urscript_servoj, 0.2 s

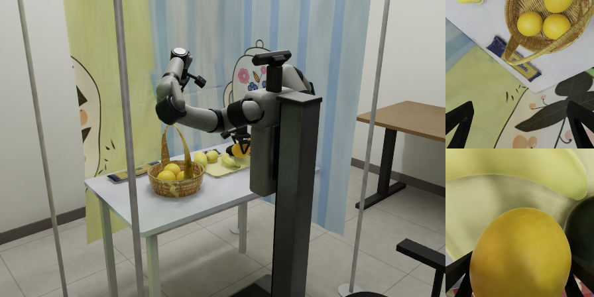R joints -42 56 -57 -111 -4 59 -58, 418 -235 64, 0 1 -100, 94 -34 0, 75. L joints 25 106 94 -133 36 -4 -98, 360 190 421, 33 -1 -95, -64 73 -23, 89. Camera -1107 1167 826, 72 -60 -34, -64 -77 0
servoj([-0.7365, 0.9839, -0.9970, -1.9456, -0.0624, 1.0319, -1.0093]) # right
rq_move(42) # right
servoj([0.4449, 1.8549, 1.6418, -2.3158, 0.6292, -0.0736, -1.7116]) # left
rq_move(2) # left

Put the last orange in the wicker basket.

servoj([-0.8313, 0.9858, -1.0164, -2.0536, -0.0300, 1.0933, -1.0716]) # right
rq_move(60) # right
